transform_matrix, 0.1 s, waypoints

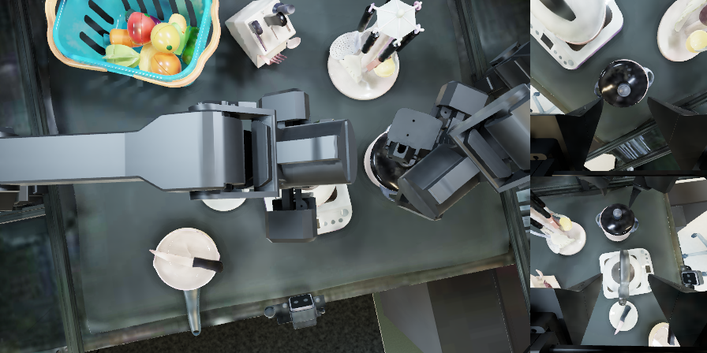R 93 39 185, 7 43 -90, 99 -17 -1, 66. L 110 226 136, -3 0 -100, -80 59 2, 65. Camera 125 -28 702, -7 2 -100, 22 97 0
right matrix: 0.154 0.986 0.067 0.093 0.887 -0.168 0.430 0.039 0.435 -0.007 -0.900 0.185; gripper: 0.066
left matrix: -0.593 -0.804 -0.026 0.110 -0.805 0.594 0.001 0.226 0.015 0.022 -1.000 0.136; gripper: 0.065

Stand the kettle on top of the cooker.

right matrix: 0.151 0.987 0.063 0.092 0.892 -0.163 0.421 0.034 0.425 -0.007 -0.905 0.197
left matrix: -0.596 -0.803 -0.024 0.110 -0.803 0.596 -0.005 0.226 0.018 0.016 -1.000 0.135
